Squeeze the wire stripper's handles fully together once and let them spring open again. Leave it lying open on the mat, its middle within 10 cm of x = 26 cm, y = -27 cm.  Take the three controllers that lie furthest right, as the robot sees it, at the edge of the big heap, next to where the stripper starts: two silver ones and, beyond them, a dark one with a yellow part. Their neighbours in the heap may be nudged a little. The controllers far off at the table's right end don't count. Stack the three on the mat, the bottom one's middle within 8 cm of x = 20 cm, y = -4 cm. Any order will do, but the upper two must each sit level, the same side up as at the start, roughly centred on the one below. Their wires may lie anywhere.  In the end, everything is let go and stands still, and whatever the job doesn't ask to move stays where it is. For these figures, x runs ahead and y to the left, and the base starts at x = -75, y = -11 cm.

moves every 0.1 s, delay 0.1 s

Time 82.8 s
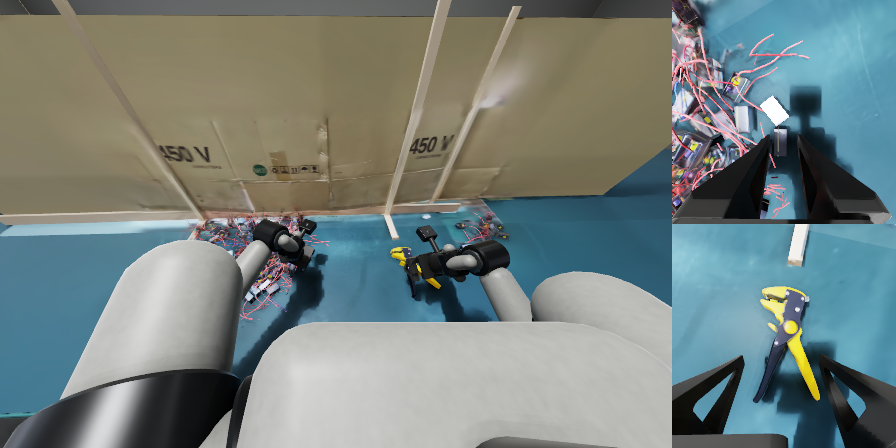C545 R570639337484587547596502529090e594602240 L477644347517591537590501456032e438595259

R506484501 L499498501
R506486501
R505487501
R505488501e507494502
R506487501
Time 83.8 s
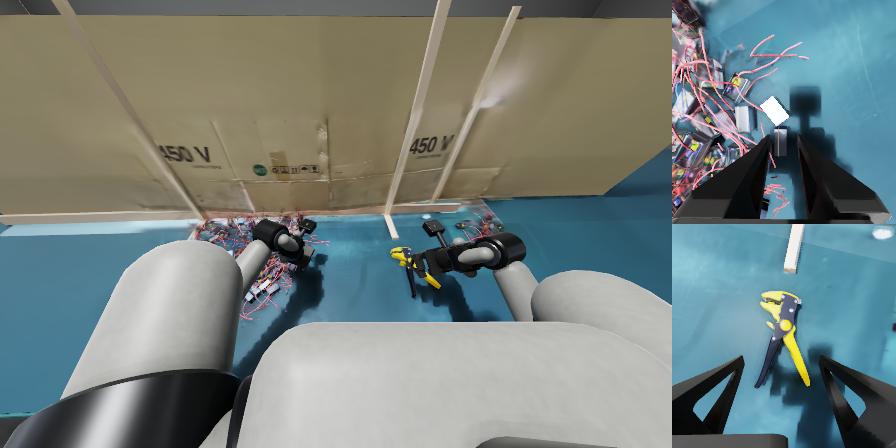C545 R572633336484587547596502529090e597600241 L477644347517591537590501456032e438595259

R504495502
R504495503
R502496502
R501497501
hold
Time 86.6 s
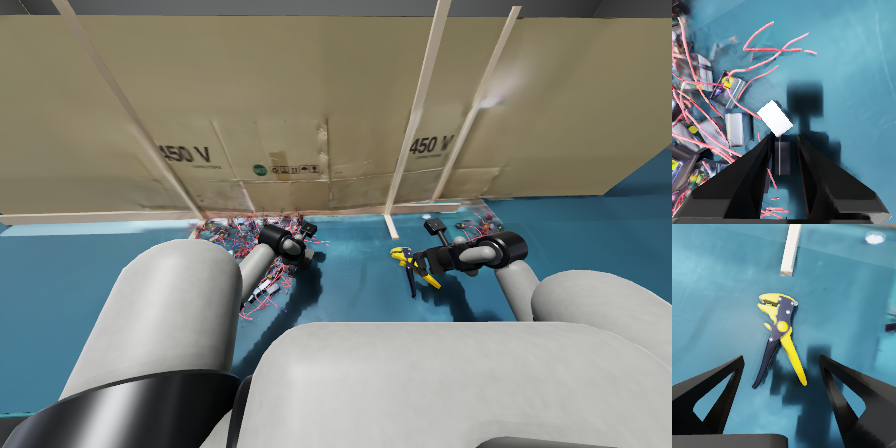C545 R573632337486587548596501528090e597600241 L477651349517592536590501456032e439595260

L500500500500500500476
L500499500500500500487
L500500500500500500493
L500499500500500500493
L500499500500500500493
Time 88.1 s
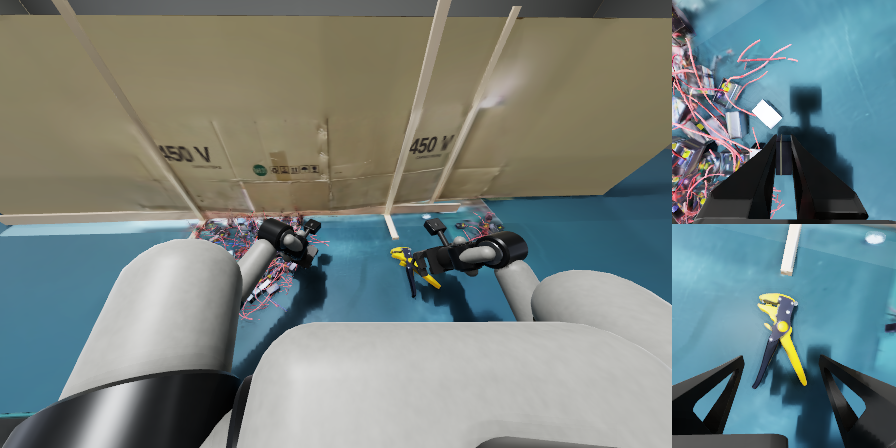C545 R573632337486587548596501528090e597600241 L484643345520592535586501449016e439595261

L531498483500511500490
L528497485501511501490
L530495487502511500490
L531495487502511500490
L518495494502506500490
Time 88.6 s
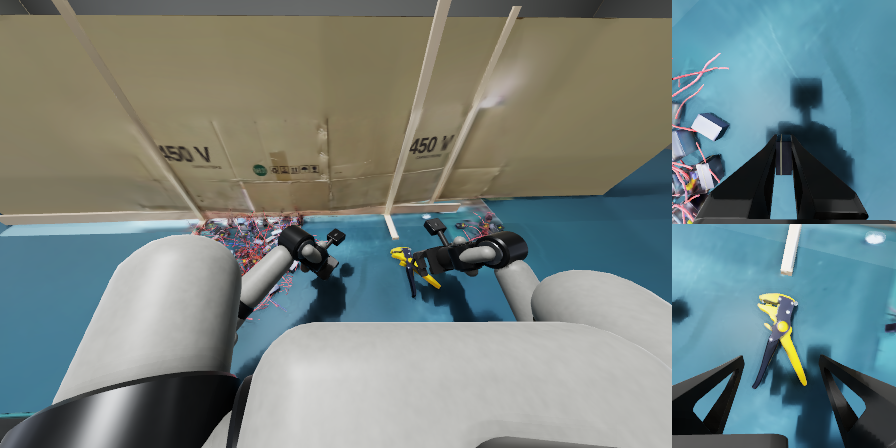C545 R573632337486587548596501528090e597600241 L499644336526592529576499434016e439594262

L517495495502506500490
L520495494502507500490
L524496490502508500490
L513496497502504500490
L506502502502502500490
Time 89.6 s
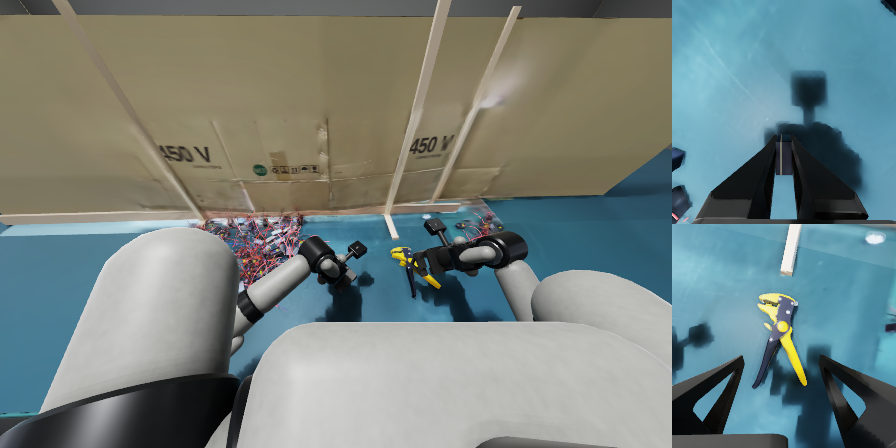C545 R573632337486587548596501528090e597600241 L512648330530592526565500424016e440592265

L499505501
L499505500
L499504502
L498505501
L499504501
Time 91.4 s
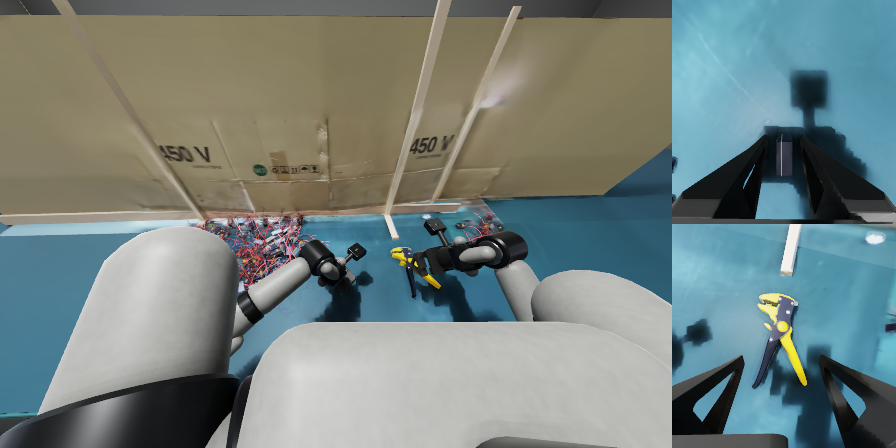C545 R573632337486587548596501528090e597600241 L511651330530592526565500424040e441593265

L493474506501493500500
L485475514502486500500
L484485513501483499500
L487493510500483497500
L484496512501482498500
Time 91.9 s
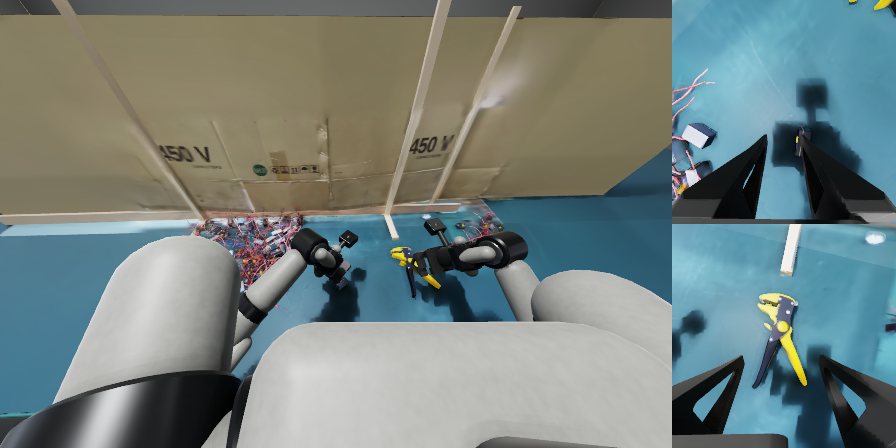C545 R573632337486587548596501528090e597600241 L504642336523591534579503439040e447599260

L483495513501481498500e536523482
L484495513501481498500e539521485
L484495513501481497500
L483494513501482498500
L480495514501481499500
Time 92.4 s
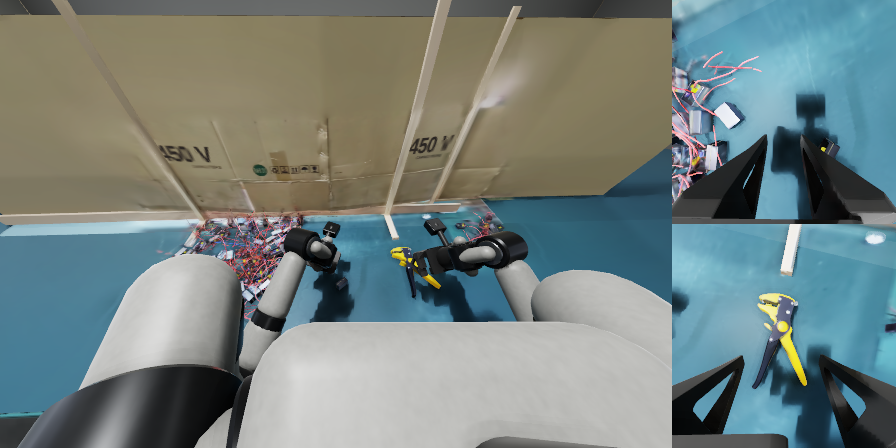C545 R573632337486587548596501528090e597600241 L495641342513590542594503465040e461607255

L482497513500481499500
R500498501 L480497513500481499500
L479495514500481499500
L480496513500481499500
L489498507499488499500
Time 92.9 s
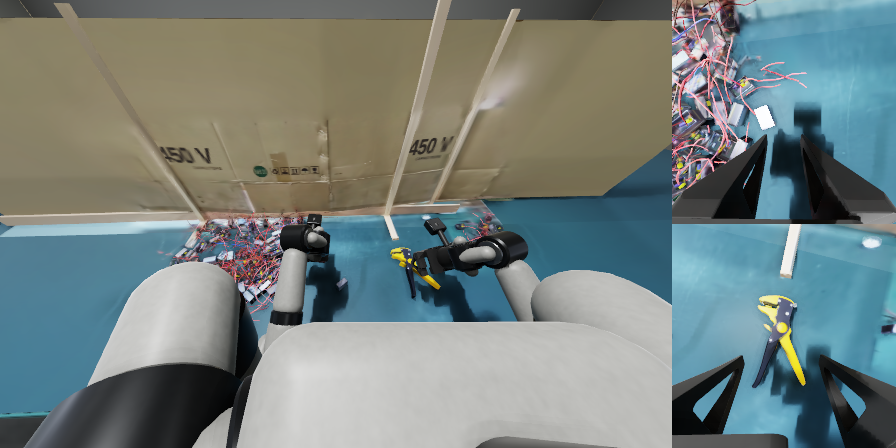C546 R566634337486586548596500528090e590602240 L478642350500588547600502495040e468613255

L492504506499492499500
L490509506499492500500
Re501498499 L491506505500494500500e509498502
L495504504500495499500
Re500499499 L497503502500496499500e504498501
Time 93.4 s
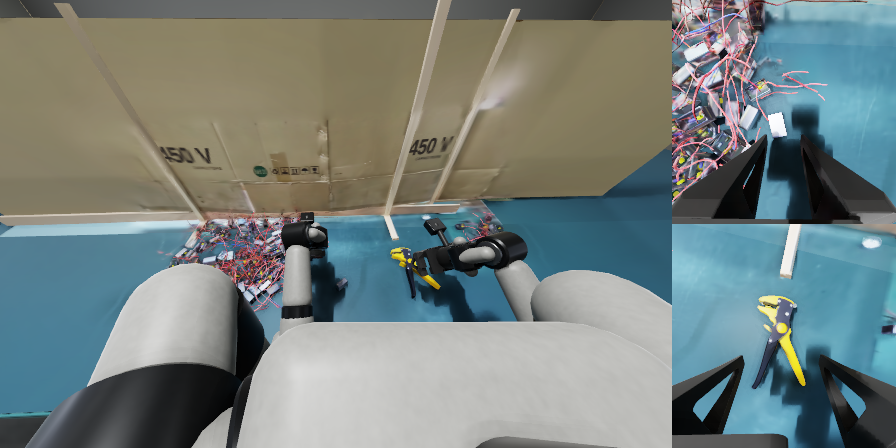C546 R566635337486586548596500528090e590602240 L474644353495588547600501509040e476612257

L495504502500496500500
L496505502
L497508502
L498507502
L498507501
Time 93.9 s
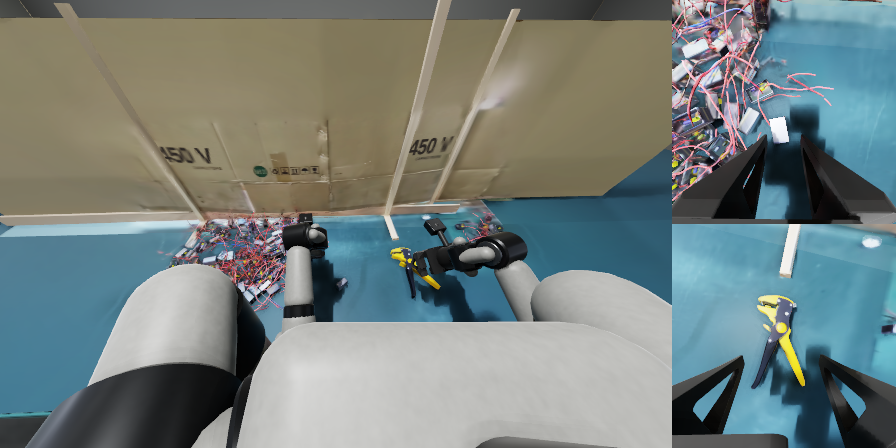C546 R566635337486586548596500528090e590602240 L473647355493588547599502512040e477612258

L498507501
L499505501
L498503500
L498500500
L498500500
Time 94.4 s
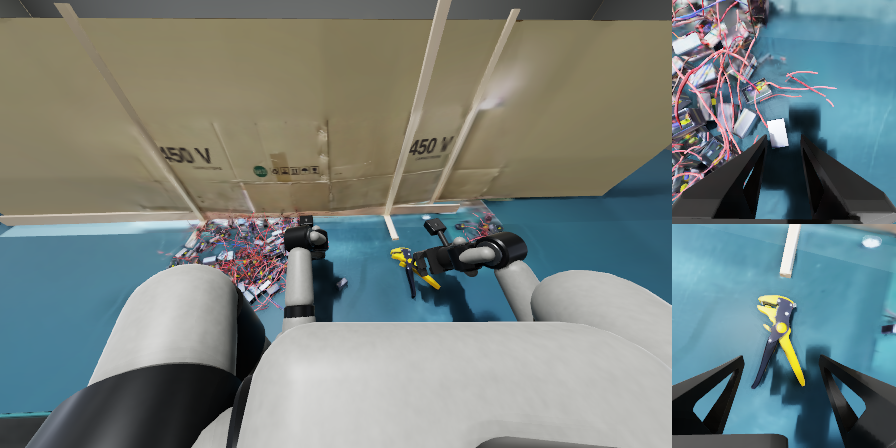C546 R566635337486586548596500528090e590602240 L473649355493588547599501512040e477612257

L498500500
hold
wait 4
L498501501
L496503502
L496503502
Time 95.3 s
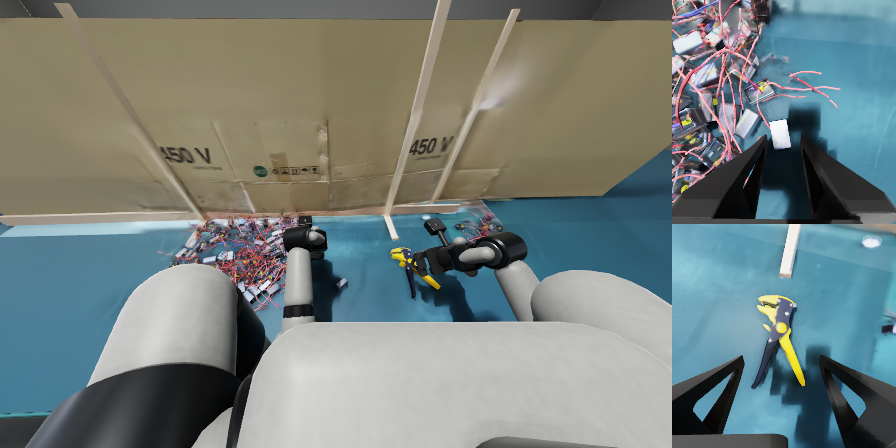C546 R566635337486586548596500528090e590602240 L472650356493588546599501513040e477612258

L499503502
L501504502e506498501
L500504501e508498501
L501504501
L503506501
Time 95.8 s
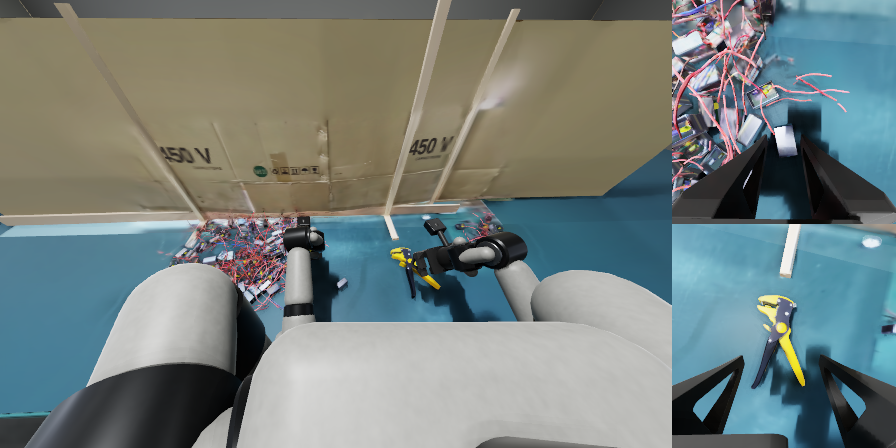C546 R566635337486586548596500528090e590602240 L471652357493588547599502512040e477612258

L502505500
L500505500
L500505501
L499505500
L499502500
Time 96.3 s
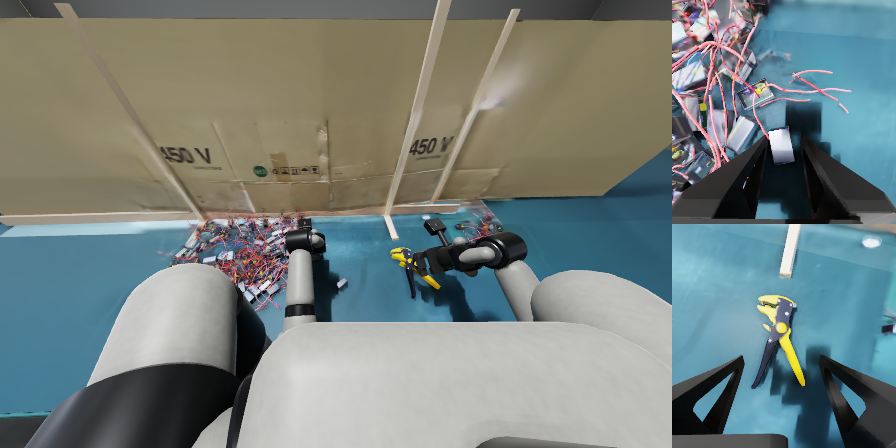C546 R566635337486586548596500528090e590602240 L472655357494588547599501512040e477612258

hold
hold
hold
L499499499499499500474
L500499500500500499474
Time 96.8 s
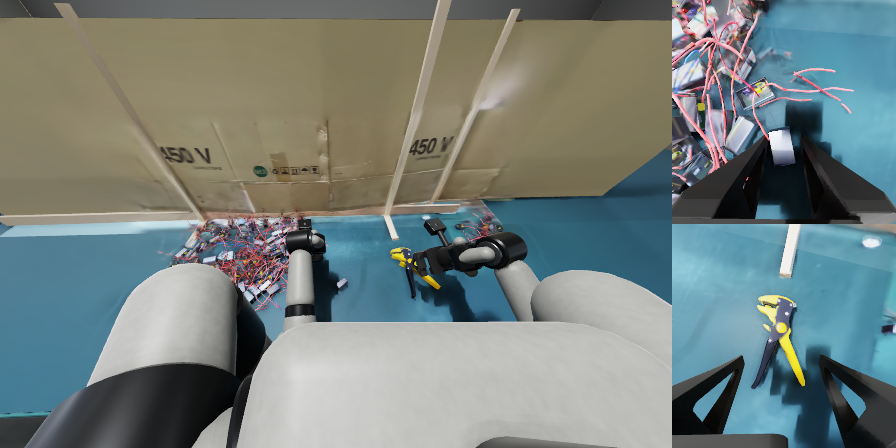C546 R566635337486586548596500528090e590602240 L471656357493588547599501512029e477612258

L500499500500500500484
L500499499499500500492
L500499499499500500492
L500499500500500500492
hold
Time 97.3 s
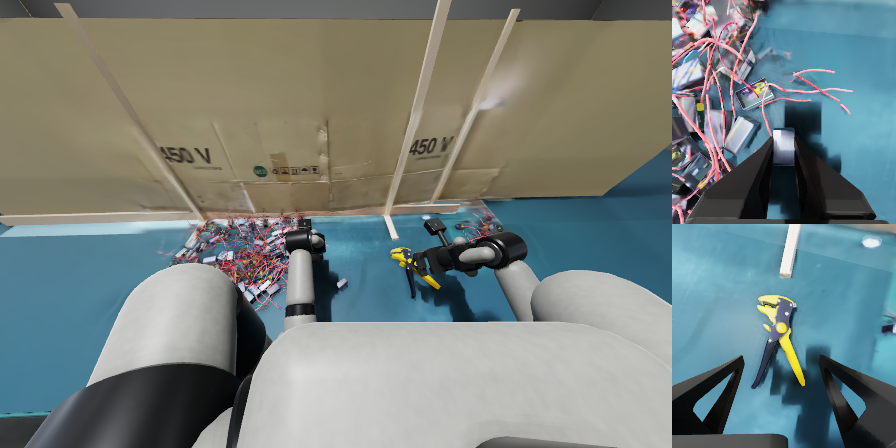C546 R566635337486586548596500528090e590602240 L472656357494588546599500512022e477612258

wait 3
L500491500
L499482499
L504472496500505500490
L509465496502509500490
L515474491502515500490
L517487486501518499490
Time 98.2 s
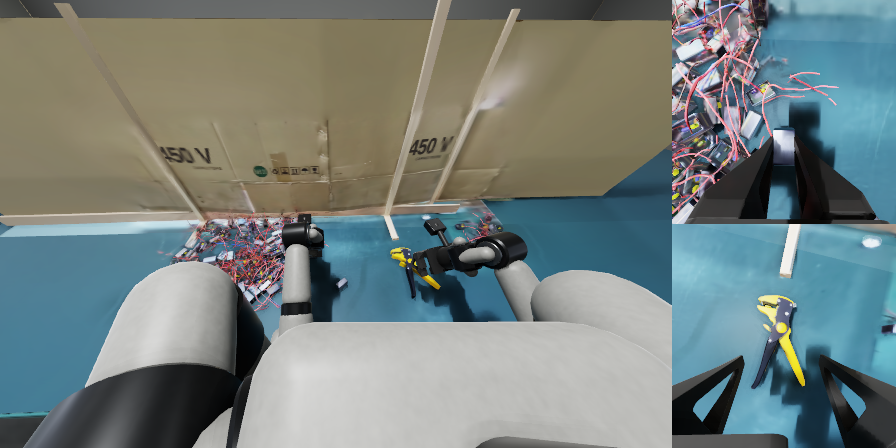C546 R566635337486586548596500528090e590602240 L473646355498588547600501503022e472612258

L516495482500520500490
L516497482500520500490
L518496482500520500490
L517496483501519500490
L518496483501520500490
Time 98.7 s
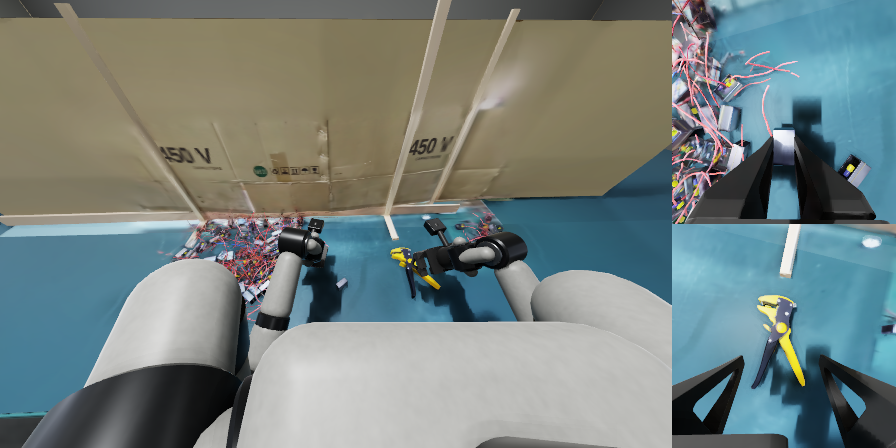C546 R566635337486586548596500528090e590602240 L481646346513589544596501471022e454610253

L518496483501520499490
L518495483501520499490
L517495483501520500490
L512495489500512500490
L510495490500510500490
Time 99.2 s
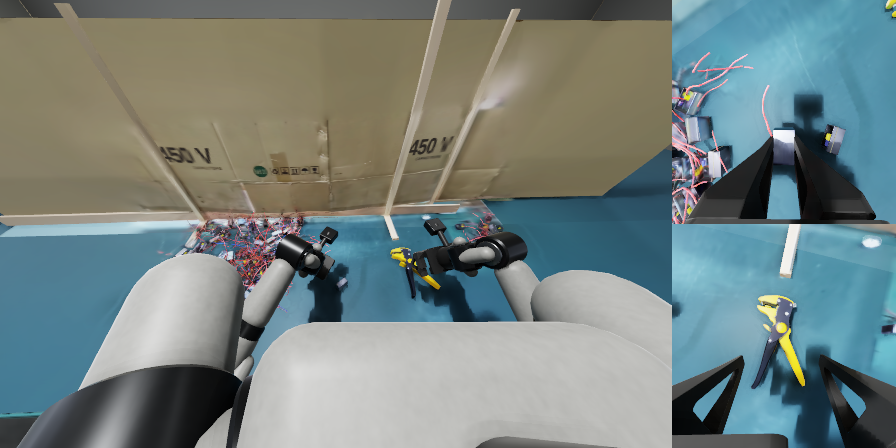C546 R566635337486586548596500528090e590602240 L487646338524589538583502444022e438604253

L513495489501512499490
L514496487500514498490e473479508
L508496493500508499490e481483508
L504496497501506501490
L505498495500506500490
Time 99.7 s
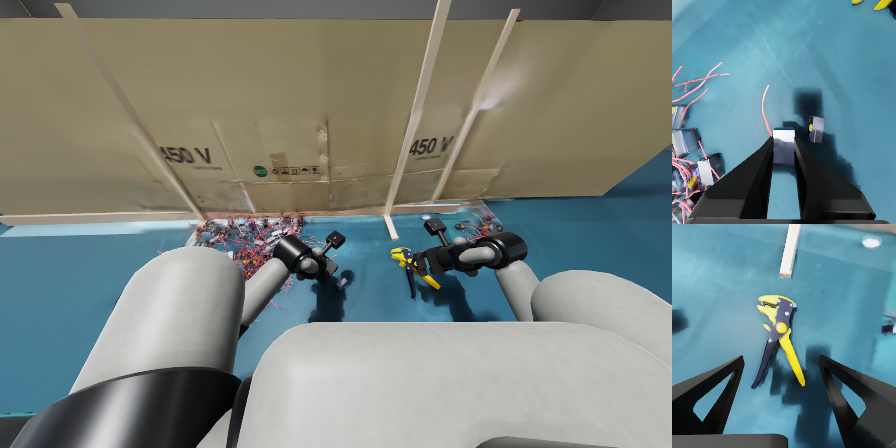C546 R566635337486586548596500528090e590602240 L491645335530589535574502432021e430598255

L508499491499507499490
L508498492500507499490
L509498492500507499490e485481510
L507497493500507500490e485480512
L502497497500504501490
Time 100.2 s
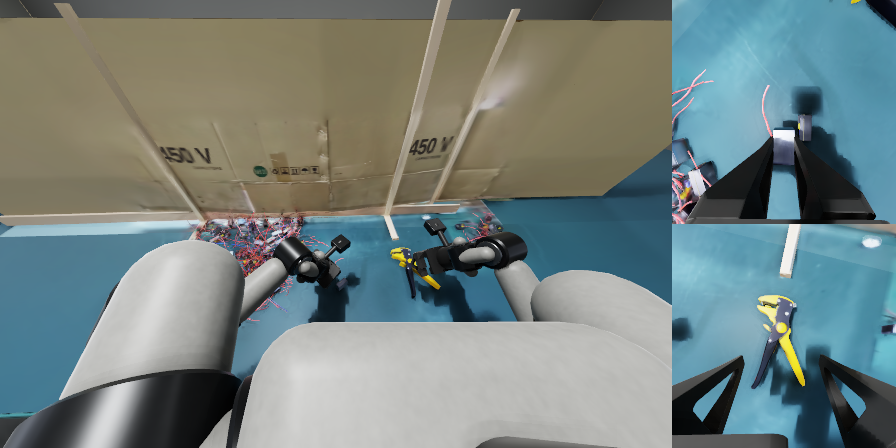C546 R566635337486586548596500528090e590602240 L495645331535589531565500424021e426593258

L500498500
L502499498
L503499498
L503498498
L503499498
L502498498
L502498499
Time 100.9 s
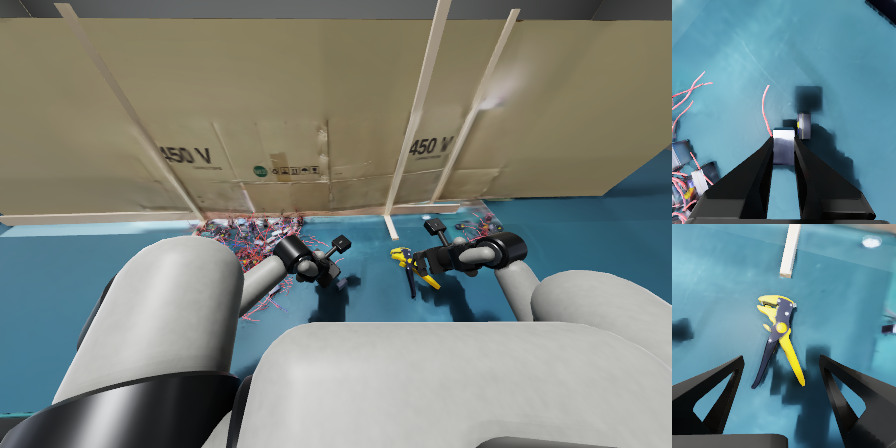C546 R566635337486586548596500528090e590602240 L494645331535589530565501424021e425591259

L501498499
hold
L510499496
L518499494
L521499493
L511499498e504500504
L507503498e501498504
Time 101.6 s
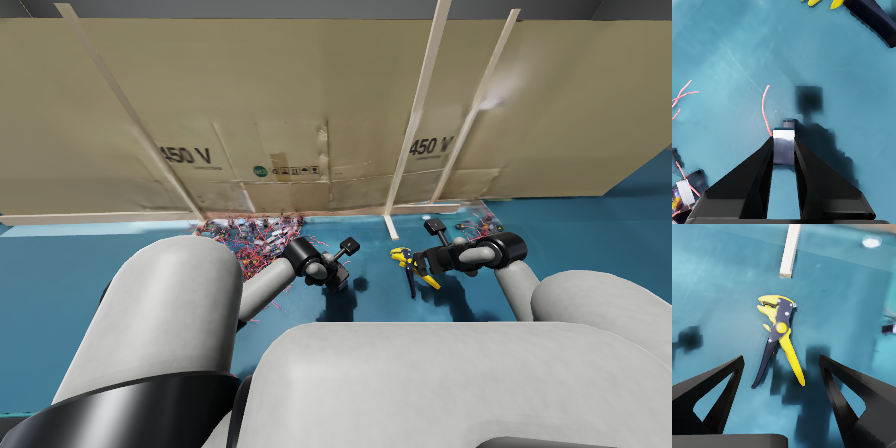C546 R566635337486586548596500528090e590602240 L501645329536588530564500423021e427593260

L506504499
L504502501
L503503501
L499505502
L499506501
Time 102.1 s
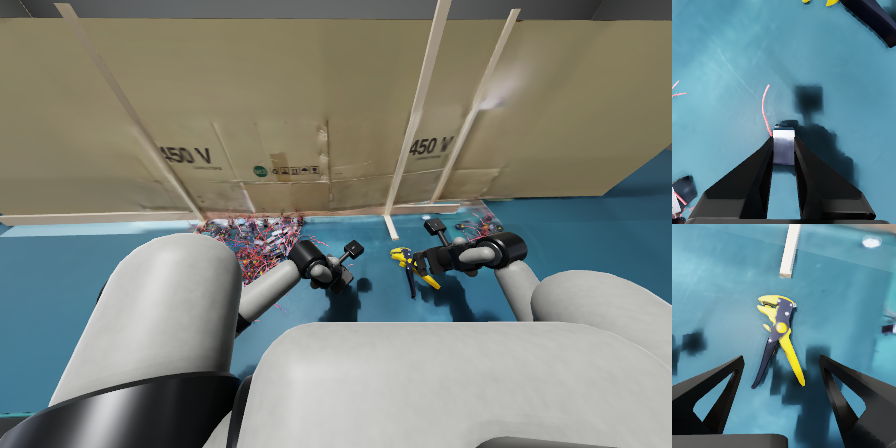C546 R566635337486586548596500528090e590602240 L503647328536589529564500423021e429594261

L499506501
L499507501
L499506501
L500504500
hold
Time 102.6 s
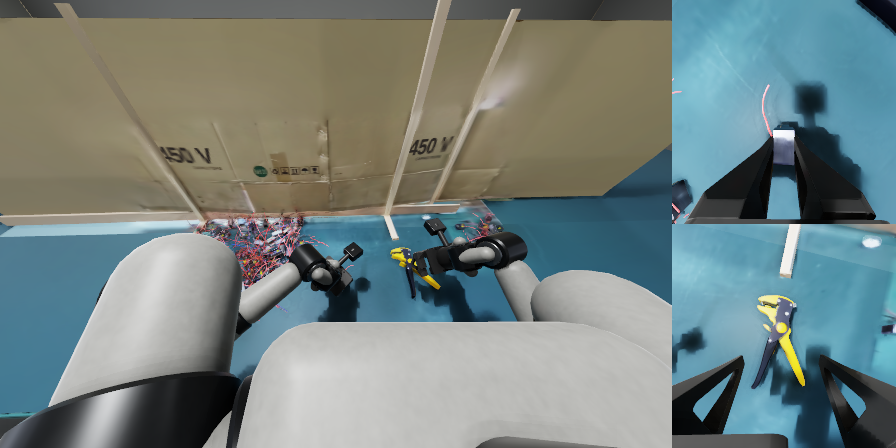C546 R566635337486586548596500528090e590602240 L503650328535589530564501423021e429594261

hold
hold
hold
L500500500500500499520
L500500499500500499520
L499500499500500500515
